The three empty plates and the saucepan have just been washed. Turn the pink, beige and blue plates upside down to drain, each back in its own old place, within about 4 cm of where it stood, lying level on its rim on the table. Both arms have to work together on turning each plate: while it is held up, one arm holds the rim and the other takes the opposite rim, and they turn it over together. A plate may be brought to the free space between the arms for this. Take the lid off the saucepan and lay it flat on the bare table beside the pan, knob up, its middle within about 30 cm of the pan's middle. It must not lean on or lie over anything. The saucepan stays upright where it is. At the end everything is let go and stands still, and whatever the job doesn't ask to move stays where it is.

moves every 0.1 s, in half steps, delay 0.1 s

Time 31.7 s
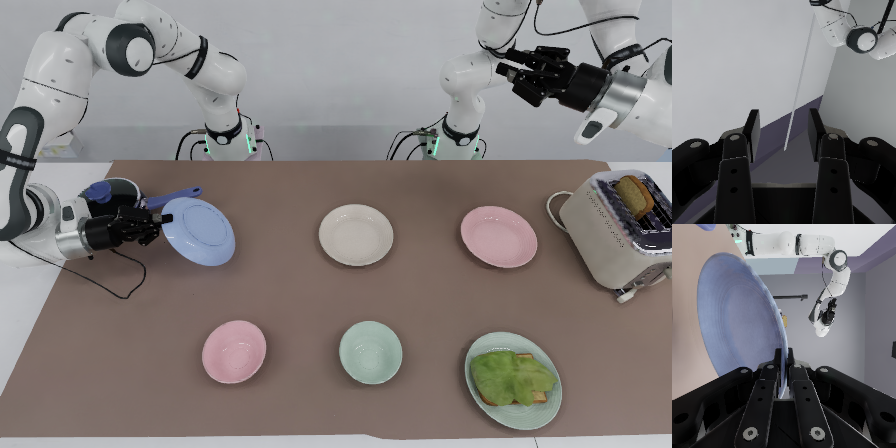C554 R412682382597497524498400498008e378619456 L582604419417501556444515418040e621592490

R490534504 L512532468480506500500
R490536504 L512534468480506500500
R490532502 L512534468482506500500
R492528502 L512534468486504500500
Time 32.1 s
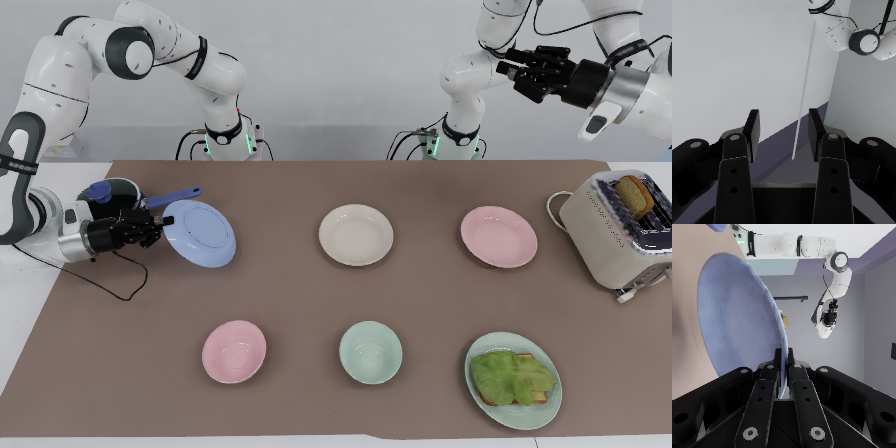C554 R412684382597497524497400498008e377620455 L583604420418505557443509418040e621592490

R492522502 L510534466490504500500
R492518504 L510534466492504500500
R492516504 L510534466494504500500
R492516504 L510534466494504498500
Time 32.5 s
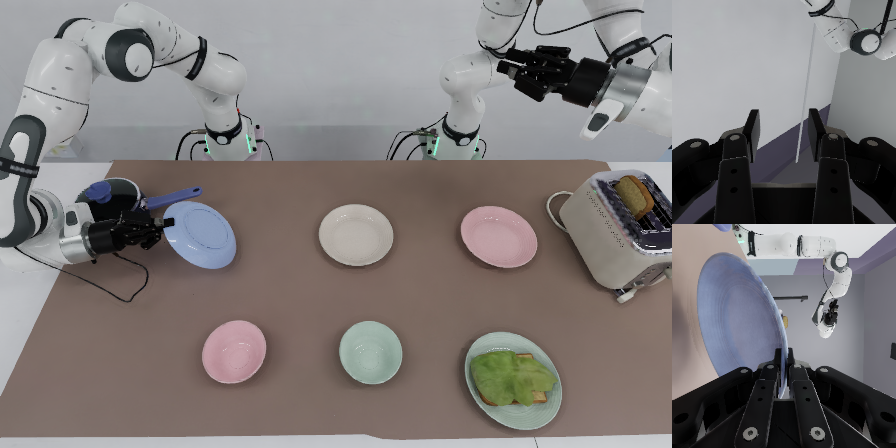C554 R411685382597497524497400498008e377621454 L583605419418506557443508418040e621592489

R494514502 L510530468
R496512502 L508522474
R498508500 L508514482
L506506492
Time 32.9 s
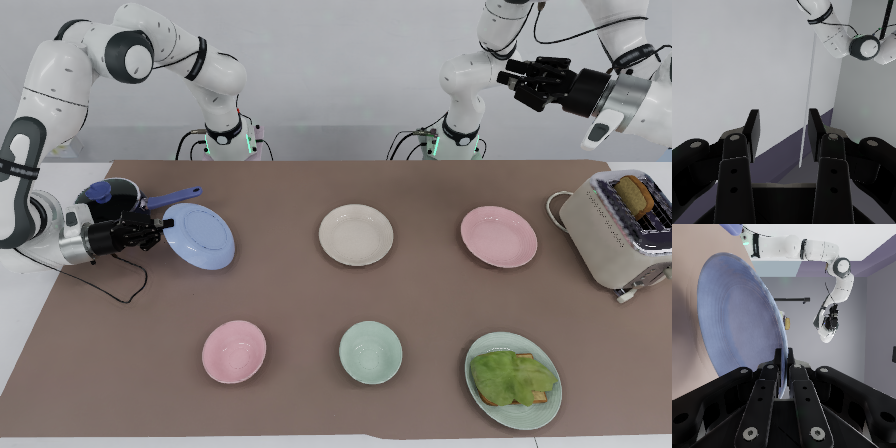C554 R410687382597498525498400500008e377622454 L583608415419508559442506419040e622594485

L504500502
R502496502 L502496508
R502496502 L500494512
R502496502 L500494512
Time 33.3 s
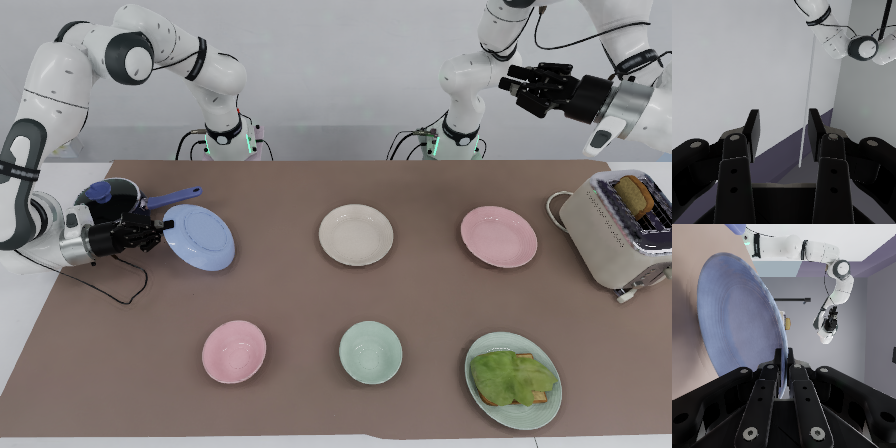C554 R411688382597498525498400500008e377623453 L584609414419508558442506419040e622594484

R500496502 L498496512
R500496504 L498496510
R500496504 L498498508
R500496504 L498498506
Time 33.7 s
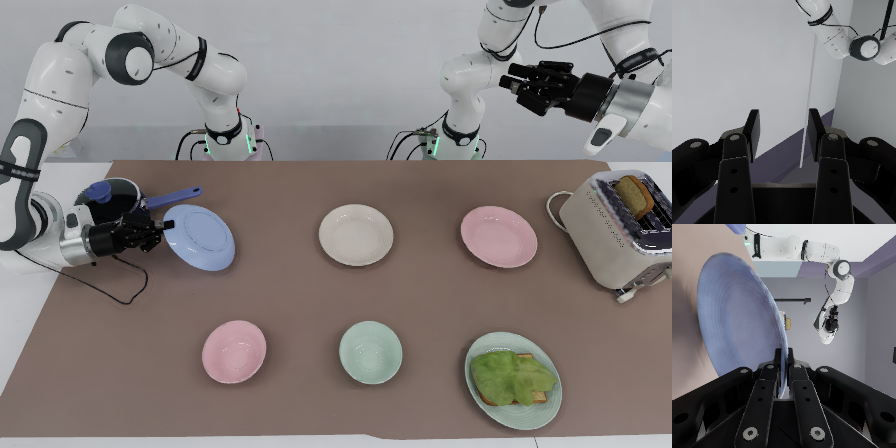C554 R411688382597498525498400500008e377623453 L584608415420508559441506419040e622594484

R500496502 L498500504
R500496502 L498502504
hold
hold
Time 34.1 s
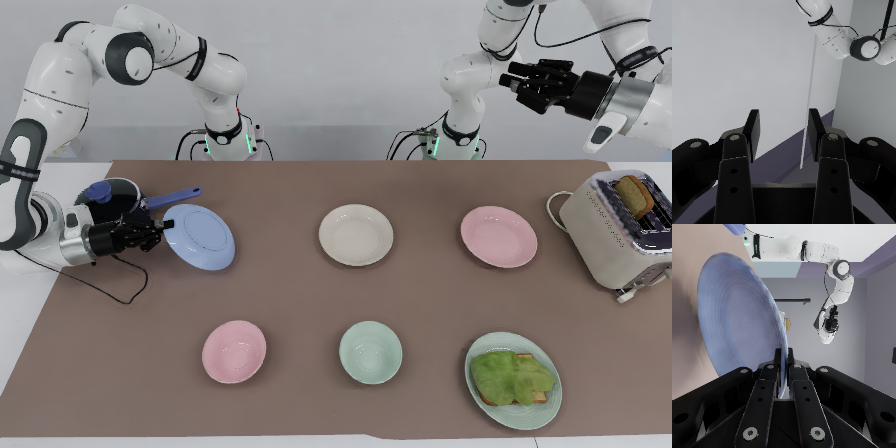C554 R411687382597498525498400500008e377623453 L584608416420508559442506419040e622594485

hold
hold
hold
hold
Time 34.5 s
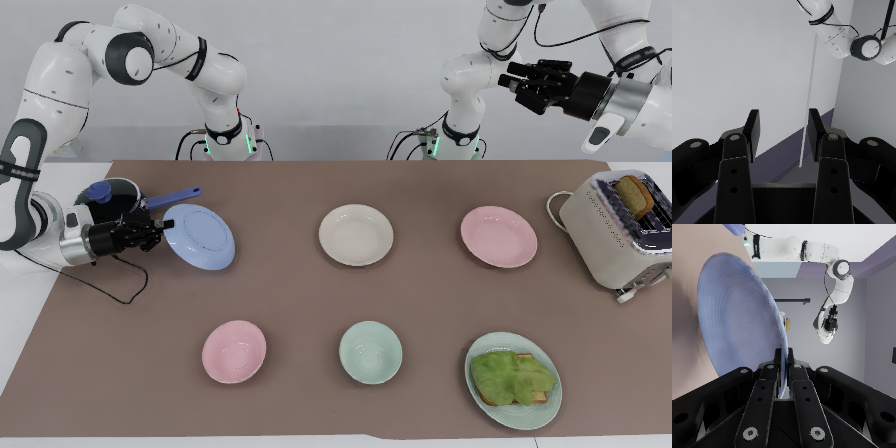C554 R411687382597498525498400500008e377622454 L584609416419508559442507419040e622594485

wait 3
R496498500500502510540 L500500496484500500500
R490498498498502518540 L500502496466502498500
R486506496494502528540 L500502498452504496500
R486514494492502536540 L500500498446506494500
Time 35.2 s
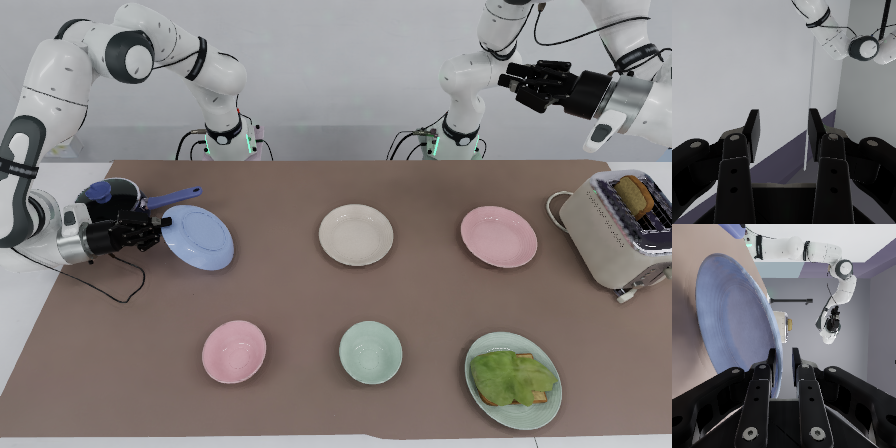C554 R409687383597503525502400501032e378621455 L584609416419513557442497419040e621593487

R492528494492502542540 L500498496442508492500
R496536494490500544534 L498498494442508492500
R500552496490502544522 L498500492442510492500
R500562500490502542510 L498502490442510492500
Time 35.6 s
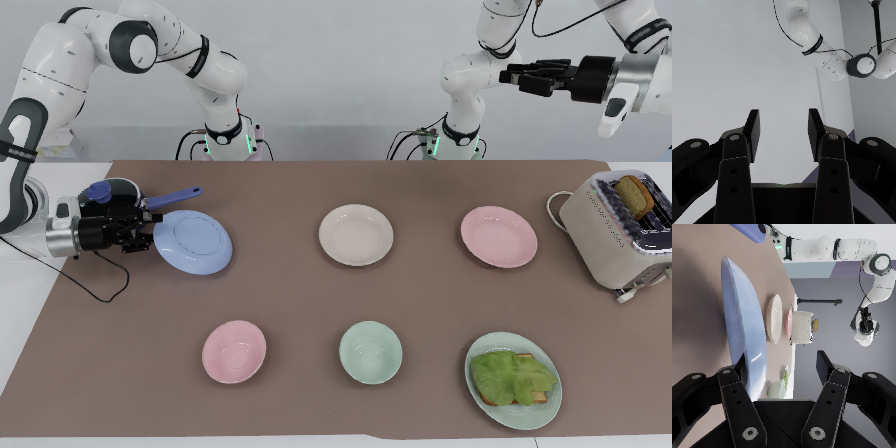C554 R406690381594524525523403506078e381616457 L584609417421532553440477424040e620592491

R496576502490502542500 L500502490444510492500
R490586504490502540500 L500502490444510492500
R488590504490502540500 L498502492444508492500
R488590504488502538500 L498500492442508492500
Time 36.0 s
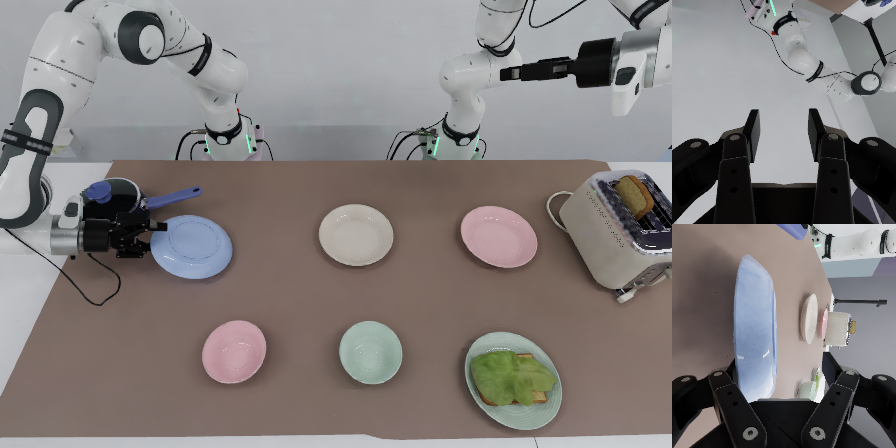C554 R404701380586545523543411510078e386612459 L585610416424548544436459435040e618590497

R490582506490500536500 L496502494444508492500
R494574506490500534500 L496504498444510494500
R494558506492500528500 L494506500444510494500
R494548506492500524500 L494508502446508494500
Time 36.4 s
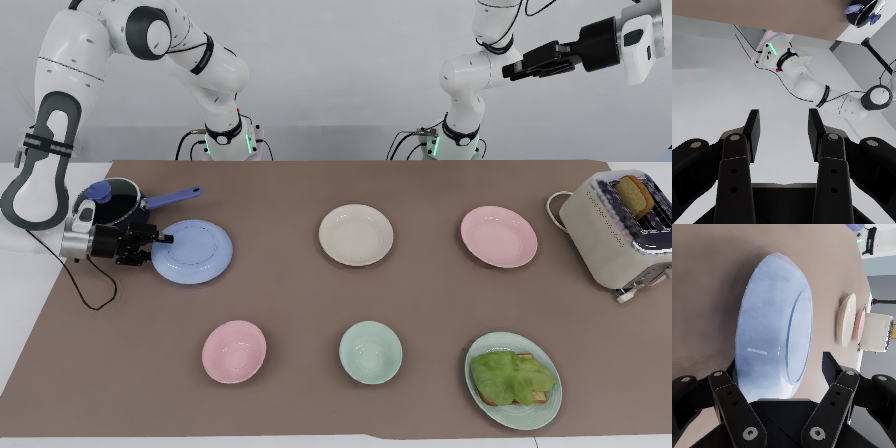C554 R402712379578560521558420514078e389610459 L585609415427561530433444451040e615589505

R486534506492500524500 L494510502446508494500
R478526504492500526500 L492510504446508494500
R472518502492500526500 L492510504444508494500
R468514500492500528500 L492510504444508492500
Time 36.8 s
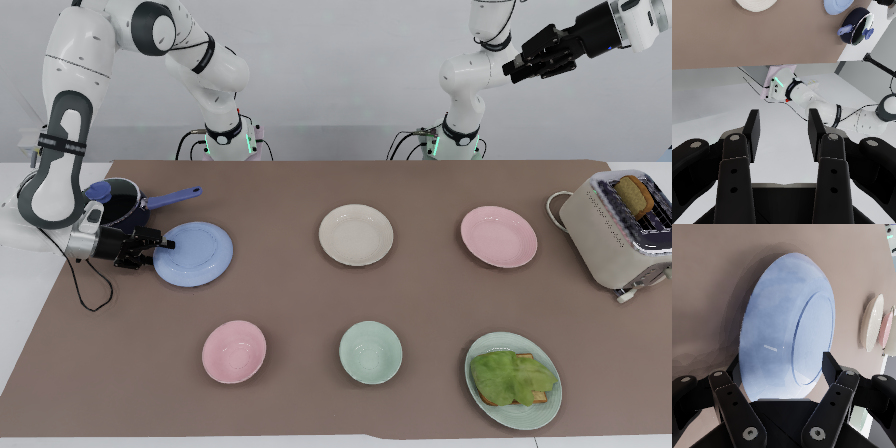C554 R399716379570569519567428517078e391608461 L585609414429569514430435471040e612589515

R468504500492500524500 L492510504444508492500
R468496498494502520500 L492510506446508492500
R476468500494498512500 L492510506462506494500
R482444502492494508500 L494510506478504496500
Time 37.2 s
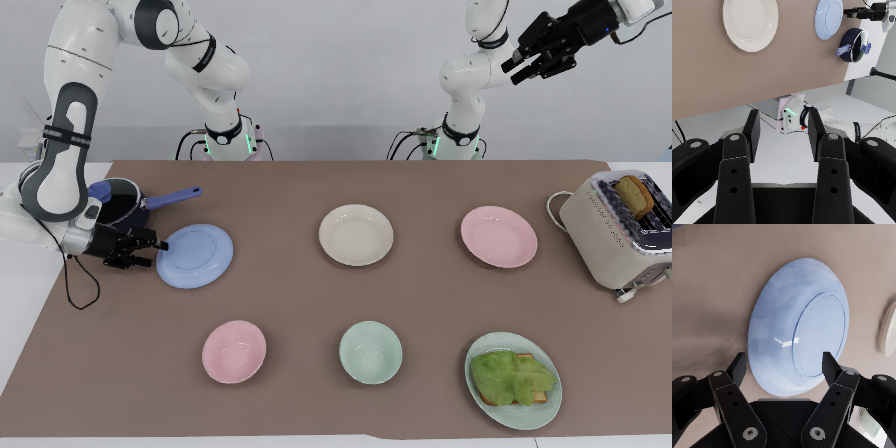C554 R393715378563576517573435521078e393606463 L585609414431573497428431491040e609590526

R492422502486486502500 L494508502490502496500
R498408502482478500500 L494508496496502498500
R498410502480474498500 L496506494
R498438500486480498500 L496504494
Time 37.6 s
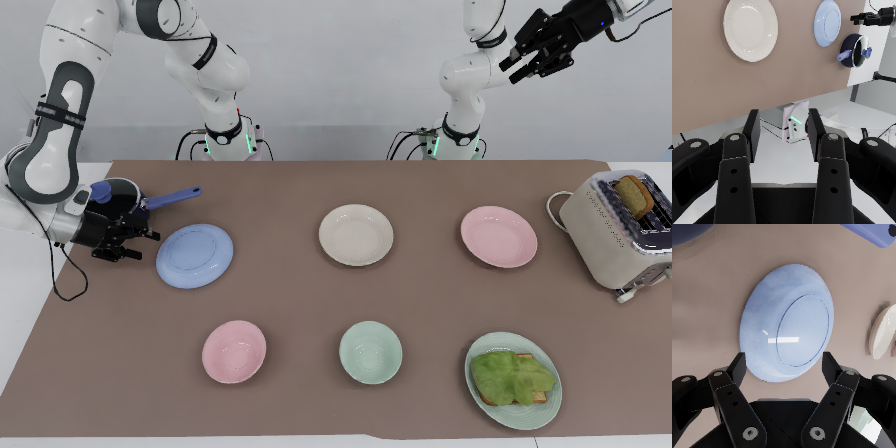C554 R393702378561577516571437531078e394602468 L585610415431573494428431493040e608591530

R496452500488482498500 L496502494
R496464498490484498500 L496500494
R494466498490484498500 L498500496
R494468498492486498500
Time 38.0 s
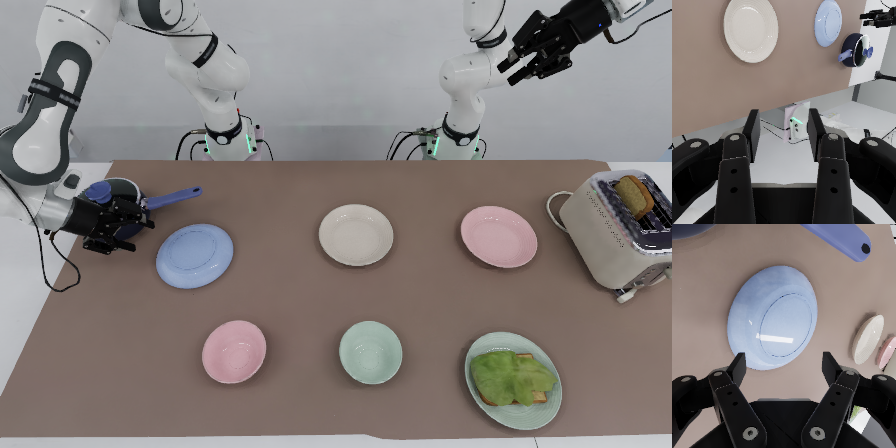C554 R393694378561578516568439540078e395600471 L584610415432573494427432494040e608591530

R496470498492488498500
R496476498494490498500 L502498496
R496480498494492498500 L502498496
R496482498494492498500 L502498496
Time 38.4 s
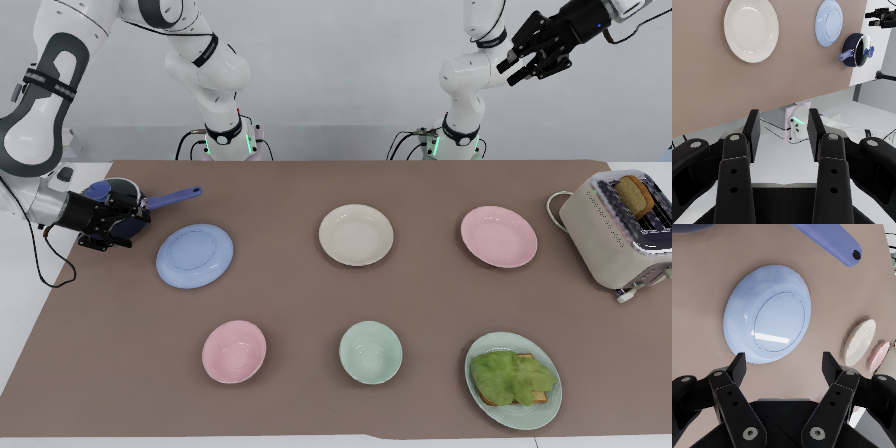C554 R393690378561577516565439545078e395600472 L584610415432573494427432494040e608591530

R496482498494492498500
R498482498494492500500
R498486498496494500500
R498492498
